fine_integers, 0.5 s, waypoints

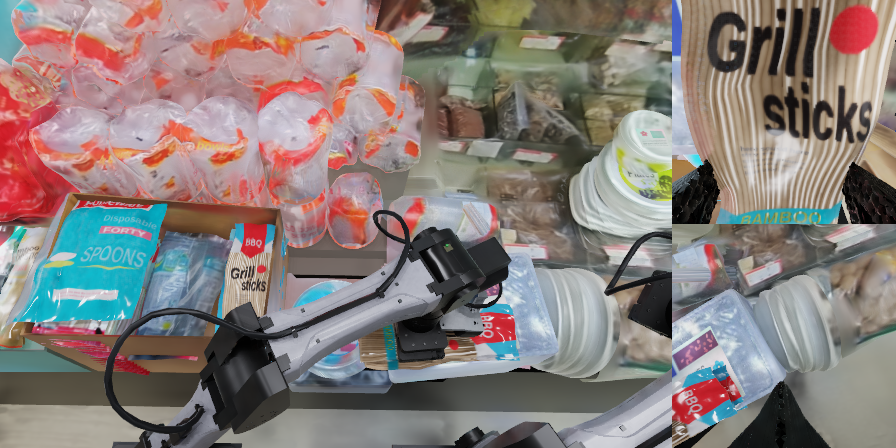R 198 -436 1013, 49 -10 -87, -41 -90 -12, 0. L 193 -142 867, -4 3 -100, -99 -11 3, 71. Camera -8 -20 1587, 48 -1 -88, 1 -100 1
19780,-43566,101299,-29476,6851,-8037,0,19315,-14151,86679,23368,-20967,-731,7079

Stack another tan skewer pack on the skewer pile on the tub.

19779,-43569,101296,-29478,6854,-8029,0,19445,-14724,85903,22969,-21055,-621,6042
